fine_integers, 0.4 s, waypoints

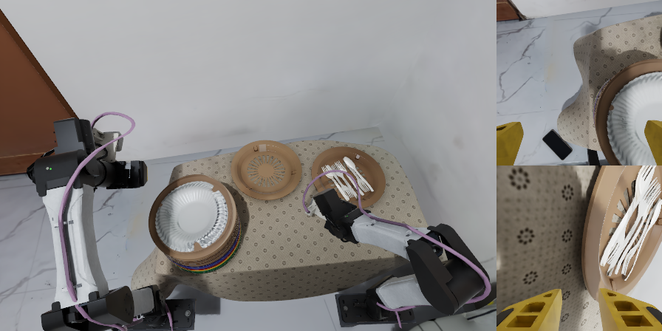R 288 -262 43, 58 -34 -74, 66 -34 67, 29. L 278 362 317, 50 2 -87, 2 -100 -1, 94. Camera -118 43 943, 55 0 -83, -3 -100 -1
28834,-26204,4314,21077,12634,4587,2943,27830,36165,31737,-30213,-323,-8081,9439

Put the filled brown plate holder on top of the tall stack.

29858,-25836,5137,19762,12560,5770,3016,27819,36158,31745,-30214,-319,-8083,9440
